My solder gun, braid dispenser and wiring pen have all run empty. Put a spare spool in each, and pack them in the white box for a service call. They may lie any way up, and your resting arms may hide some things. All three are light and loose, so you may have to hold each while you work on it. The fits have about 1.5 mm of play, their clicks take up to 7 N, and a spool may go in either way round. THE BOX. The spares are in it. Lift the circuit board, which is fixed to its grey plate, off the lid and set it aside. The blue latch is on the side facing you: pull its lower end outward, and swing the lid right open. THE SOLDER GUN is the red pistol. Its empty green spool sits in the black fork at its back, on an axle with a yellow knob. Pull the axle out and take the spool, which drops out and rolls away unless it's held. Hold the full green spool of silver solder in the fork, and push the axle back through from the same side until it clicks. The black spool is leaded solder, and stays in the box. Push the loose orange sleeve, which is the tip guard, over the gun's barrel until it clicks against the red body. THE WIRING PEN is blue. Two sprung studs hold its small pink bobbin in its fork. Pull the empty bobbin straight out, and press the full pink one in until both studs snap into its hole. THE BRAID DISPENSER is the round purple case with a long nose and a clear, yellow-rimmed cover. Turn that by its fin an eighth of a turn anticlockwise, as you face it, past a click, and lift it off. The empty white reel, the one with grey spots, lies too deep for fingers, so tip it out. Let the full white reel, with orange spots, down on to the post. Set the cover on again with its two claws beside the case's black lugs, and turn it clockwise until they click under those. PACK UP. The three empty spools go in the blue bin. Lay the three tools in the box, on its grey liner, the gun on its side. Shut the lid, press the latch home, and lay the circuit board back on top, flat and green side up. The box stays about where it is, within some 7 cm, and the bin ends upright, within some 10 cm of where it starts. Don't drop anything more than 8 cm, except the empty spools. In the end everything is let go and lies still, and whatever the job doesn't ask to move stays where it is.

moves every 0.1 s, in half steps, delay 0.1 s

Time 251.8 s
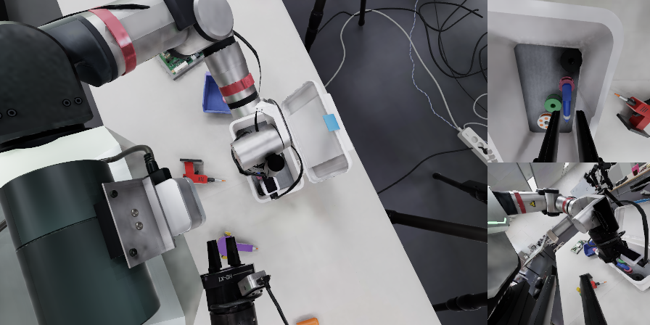C581 R488650233483511598578562507033e514596130 L510710282499600499408499460021e481612328

L505484498
L505492498
L503496499
hold
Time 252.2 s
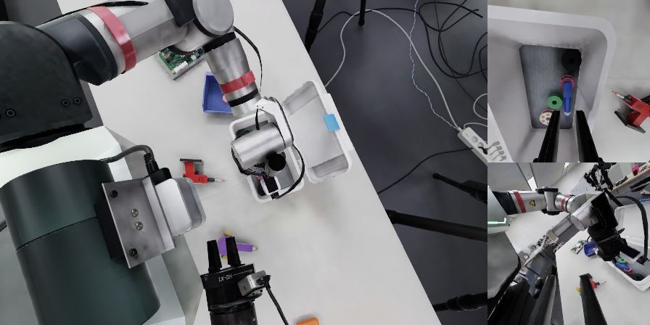C581 R488650233483511598578562507033e514597131 L511708282499600499408499460021e481611329

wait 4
R500502500e502502501
R499508502502496494500e503508503
R497518503505490487500e507518509
R494528504509484480500e511526515
R490538502508478475500e513532521
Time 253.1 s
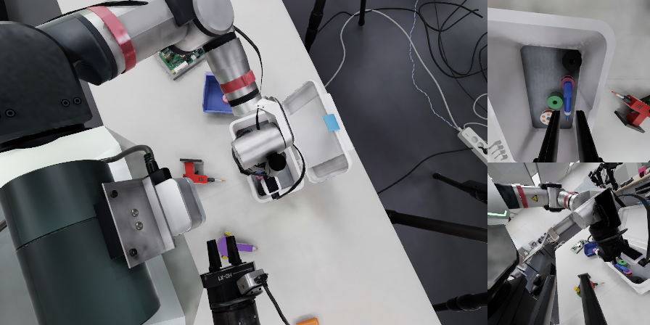C581 R488654233477510597583554514033e516600133 L511708282499600499408499460021e481610329

R488548503510474472500e516538529
R486558503511468468500e522542535
R483568499510462465500e523544542
R484580496507458462500e526542550
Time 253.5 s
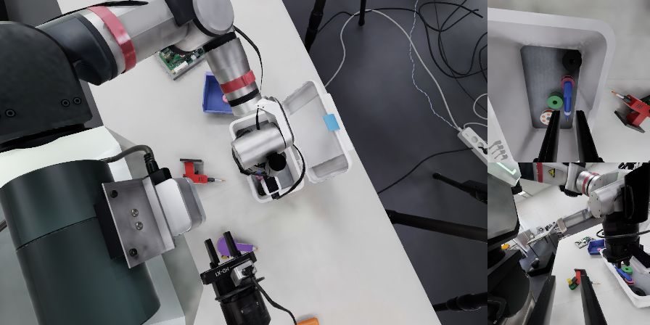C581 R484666233457510590587532538033e519608140 L511708282499600499408499460021e481610329

R488588493506454461500e529540556
R493594486504450460500e530538563
R503600482500450459500e528532566
R516604477496448459500e529528569
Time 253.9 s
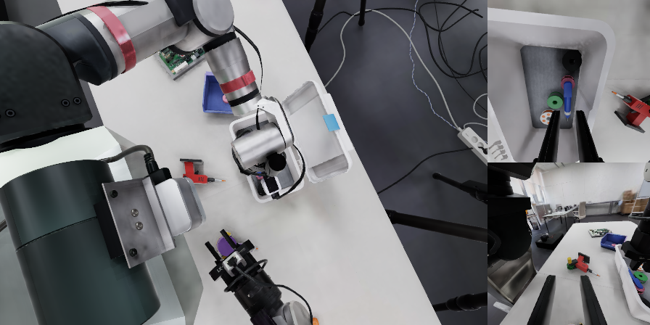C581 R483686230433525570573506568033e525615152 L511708282499600499408499460021e481610329

R530602471493448460500e528524573
R544598469490450461500e525518574
R554590469488452462500e522512570
R566576472485458463500e519508567
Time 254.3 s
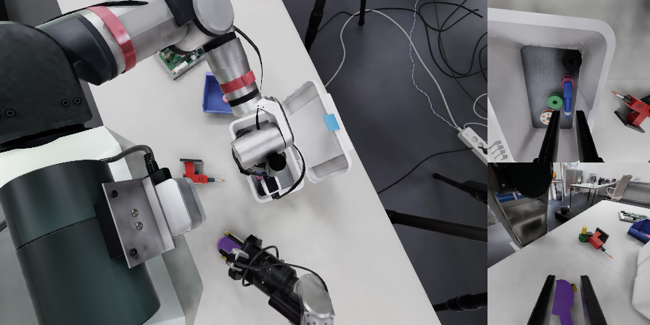C581 R491707223423550539543495590033e530619166 L511708282499600499408499460021e481610329

R572564474486464466500e516502559
R568552477486468470500e512502553
R559538484488474477500e507502544
R548524490490482483500e506500533
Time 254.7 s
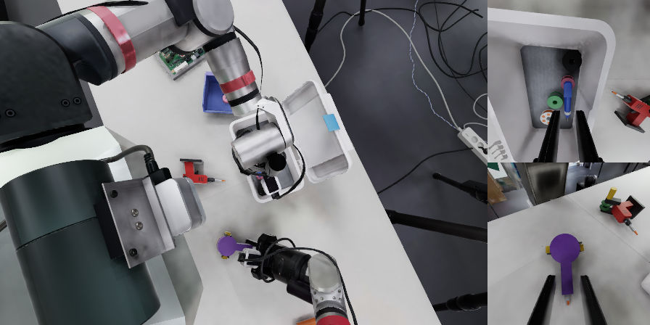C581 R505718218429569516520498598033e533620176 L511708282499600499408499460021e481610329

R528512495494490489500e503498519
R510504498e501498507
hold
hold
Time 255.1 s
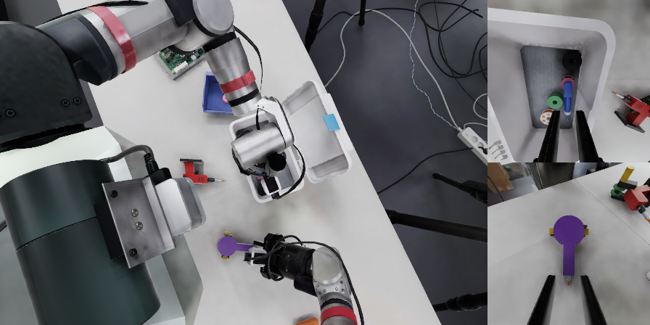C581 R509720217432573511516500599033e533620180 L511708282499600499408499460021e481610329

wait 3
R495504502
R492508503
R488510502
R487512501
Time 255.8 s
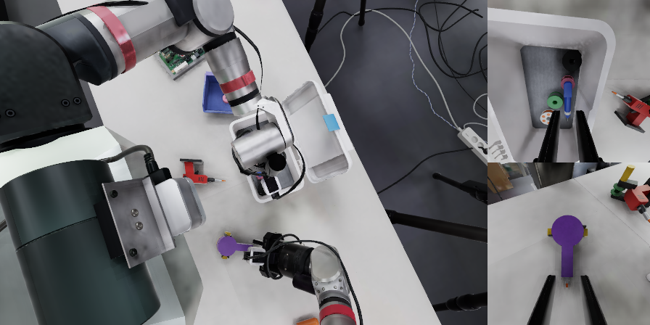C581 R508721218433573511515499599033e533621181 L511708282499600499408499460021e481610329

R485516500
R483518499
R487512499
R487510499
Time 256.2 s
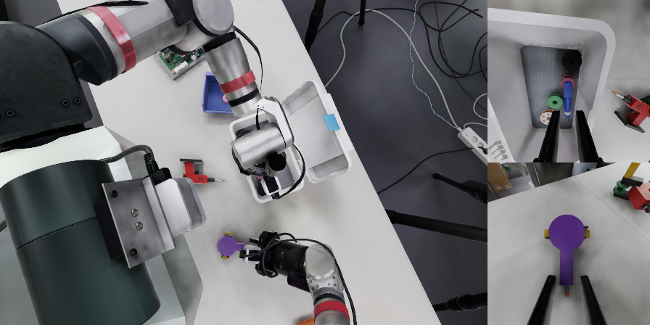C581 R505723219432573511515499599033e531623182 L511708282499600499408499460021e481610329

R486514498
R486514498
R490510498
R490508498
